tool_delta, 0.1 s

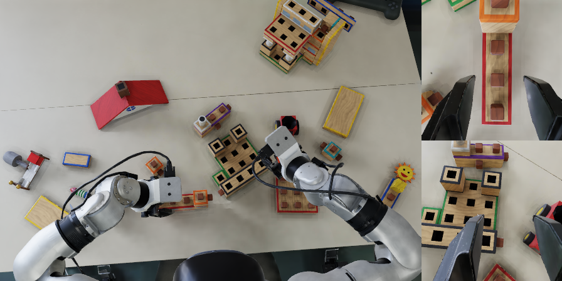R 130 833 260, -40 66 63, 78 -11 61, 44. L -90 877 149, 51 86 4, 8 0 -100, 44. Camera 950, 0 95 31, 100 0 0

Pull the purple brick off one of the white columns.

R500500500500500500499 L500498499500500500501
